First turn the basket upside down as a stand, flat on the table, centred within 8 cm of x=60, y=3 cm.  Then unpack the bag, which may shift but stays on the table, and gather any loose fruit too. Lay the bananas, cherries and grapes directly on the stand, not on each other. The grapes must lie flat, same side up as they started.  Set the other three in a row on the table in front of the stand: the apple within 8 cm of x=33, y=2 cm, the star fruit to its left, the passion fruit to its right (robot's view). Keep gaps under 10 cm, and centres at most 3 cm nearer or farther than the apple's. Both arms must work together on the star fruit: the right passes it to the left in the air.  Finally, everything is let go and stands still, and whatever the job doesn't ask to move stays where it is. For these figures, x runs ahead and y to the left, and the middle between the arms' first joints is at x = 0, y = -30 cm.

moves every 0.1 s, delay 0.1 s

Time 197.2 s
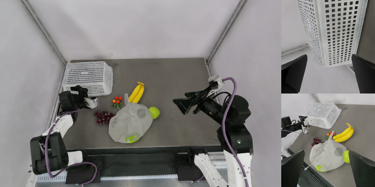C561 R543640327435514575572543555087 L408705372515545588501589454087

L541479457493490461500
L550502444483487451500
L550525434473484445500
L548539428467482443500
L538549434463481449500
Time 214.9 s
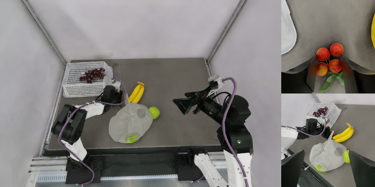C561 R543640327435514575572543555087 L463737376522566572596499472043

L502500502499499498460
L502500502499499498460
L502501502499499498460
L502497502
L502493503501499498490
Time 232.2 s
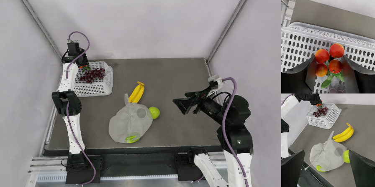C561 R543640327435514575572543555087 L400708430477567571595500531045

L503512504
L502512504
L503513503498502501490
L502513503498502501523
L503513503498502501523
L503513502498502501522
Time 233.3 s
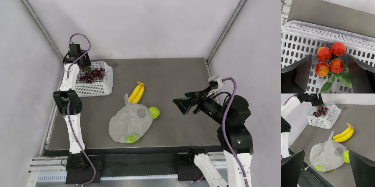C561 R543640327435514575572543555087 L400712430477568570595500531067

L501496502501501501500
L500484502503501501500
L499474501505501501500
L501455499508501501500
L504438497511502502500
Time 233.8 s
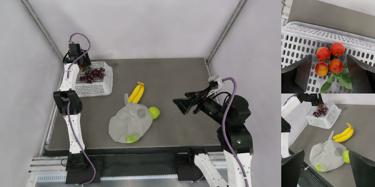C561 R543640327435514575572543555087 L400712431477567570595500531067

L518426494512507503519
L533415491513512504519
L556424487509520506514
L578444483504528508500
L598471477498536510500
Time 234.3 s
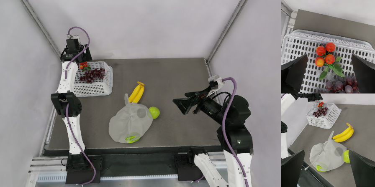C561 R543640327435514575572543555087 L406694430480560578597501525086

L605492471493540511500
L602502463491541512500
L597500459492541512500
L591494453494542512500
L589488449496542511500
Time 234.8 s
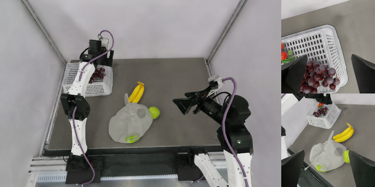C561 R543640327435514575572543555087 L445696422507566574597513479086

L586486444498543510500
L584486440498543510500
L580489434498544509500
L577490432499544509500
L571492427499544508500
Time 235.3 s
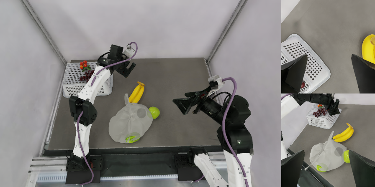C561 R543640327435514575572543555087 L481696403534573559570522432086

L567491424500544507500
L562490421500544506500
L559489418500544505500
L554493417500543505500
L549498416499542505500
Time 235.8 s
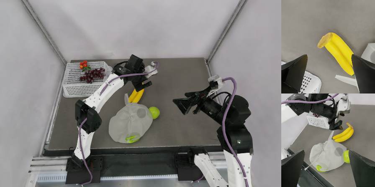C561 R543640327435514575572543555087 L507697378551578536527526407086

L540511420496540506500
L535520426494537506500
L524529438493531506500
L518536447491526507500
L511536459491519507500
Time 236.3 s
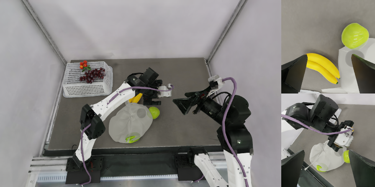C561 R543640327435514575572543555087 L521702357555582515490524403086

L507532468491515506500
L503526476492511505500
L500519480493508503500
L499513483494506502500
L499511483494506501500
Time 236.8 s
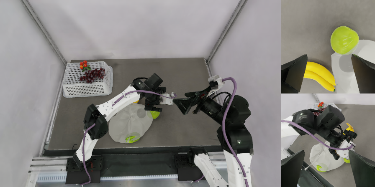C561 R543640327435514575572543555087 L524709352552585506478520404086

L500510484494505501500
L500509484494505501500
L500509484494505501500
L500509484494505501500
L500509484494505501500
L500509484494505501500
L500509484494505501500
L500508485495504501500
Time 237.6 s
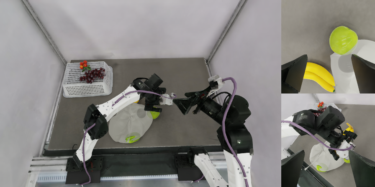C561 R543640327435514575572543555087 L524709351552585504477519405086

L499507488496503501500
L500504493498502501500
L500501497
hold
hold
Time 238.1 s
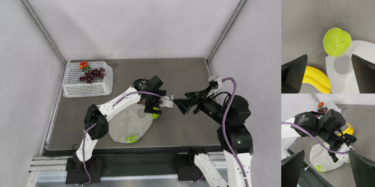C561 R543640327435514575572543555087 L524711348551586500474515405086

L501504499499500501500
L502508499498500501500
L504519499496500503500
L506529498495499504500
L506538499494499506500
L507540499494499506500
L505535500495498505500
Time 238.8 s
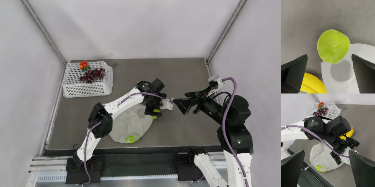C561 R543640327435514575572543555087 L524722347545589494472507404086

L505528502496498504500
L505516503498498502500
L506508504499498500500
L506501504
L506497505
